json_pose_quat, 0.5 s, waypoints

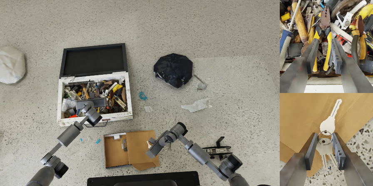R 352 -65 51, 8 26 -96, 73 -68 -12, 21. L 647 265 151, 56 2 -83, 6 -100 1, 19. Camera 15 8 1428, 46 -1 -89, -5 -100 -1
{"right": {"position": [0.352, -0.065, 0.051], "rotation": [0.104, -0.911, -0.389, -0.091], "gripper": 0.021}, "left": {"position": [0.647, 0.265, 0.151], "rotation": [0.002, -0.956, -0.029, -0.291], "gripper": 0.019}}

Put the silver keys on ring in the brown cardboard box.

{"right": {"position": [0.323, 0.116, 0.084], "rotation": [0.174, -0.952, -0.245, -0.056], "gripper": 0.020}, "left": {"position": [0.647, 0.265, 0.152], "gripper": 0.018}}
